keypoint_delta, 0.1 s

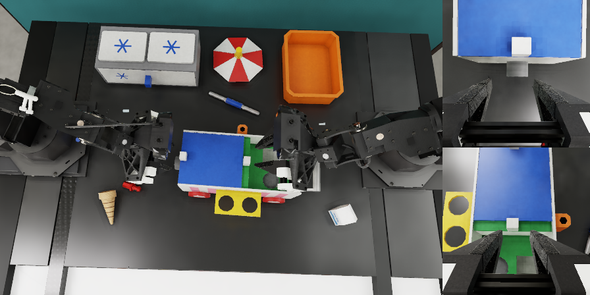R 87 619 147, -70 71 5, 6 -1 100, 34. L -115 692 163, 54 84 -4, -7 -1 -100, 49. Camera 791, 1 97 26, 100 -1 0

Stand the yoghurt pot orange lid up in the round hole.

R512488504510509490506509500 L479482507510491492512492501
